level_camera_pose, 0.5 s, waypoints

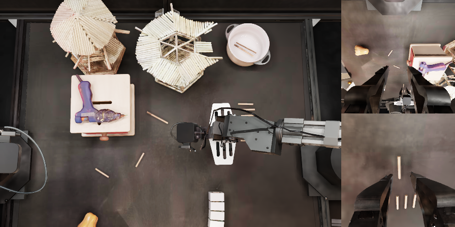R 139 840 70, 2 100 0, -2 0 100, 25. L -319 624 11, 26 97 1, -3 -1 100, 32. Camera 871, 1 99 16, 100 -1 0
R535710267502600500498500600025 L420656253526597501497499600032

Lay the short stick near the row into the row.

R534714267502600500498500600026
